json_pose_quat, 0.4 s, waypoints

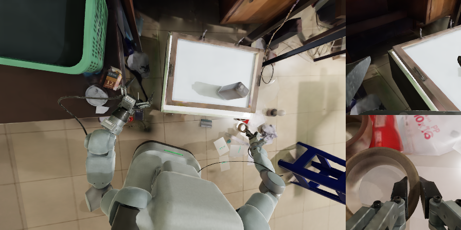R 415 -704 46, 56 -11 -82, -18 -98 2, 15. L 422 324 543, 93 -26 -25, -27 -96 -1, 101. Camera 344 249 1089, -3 -17 -99, 32 -94 15
{"right": {"position": [0.415, -0.704, 0.046], "rotation": [0.034, 0.950, -0.083, 0.299], "gripper": 0.015}, "left": {"position": [0.422, 0.324, 0.543], "rotation": [0.080, 0.783, -0.112, 0.606], "gripper": 0.101}}

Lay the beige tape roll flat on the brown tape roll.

{"right": {"position": [0.423, -0.693, 0.108], "rotation": [0.025, 0.951, -0.081, 0.299], "gripper": 0.000}}
